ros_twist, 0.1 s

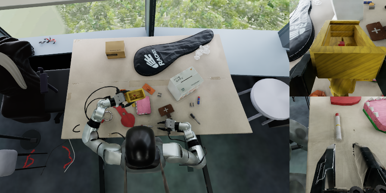R 157 -110 34, 14 90 -41, 99 -15 0, 24. L 314 52 161, 33 -88 -35, -94 -27 -23, 62. Camera 3 -15 1039, 33 -2 -94, -6 -100 0

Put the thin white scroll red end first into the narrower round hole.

right_twist: {linear: {x: 0.000, y: 0.000, z: 0.000}, angular: {x: 0.00, y: 0.00, z: 0.00}}
right_gripper: {position: 0.025}
left_twist: {linear: {x: 0.000, y: 0.000, z: 0.000}, angular: {x: 0.00, y: 0.00, z: 0.00}}
left_gripper: {position: 0.021}
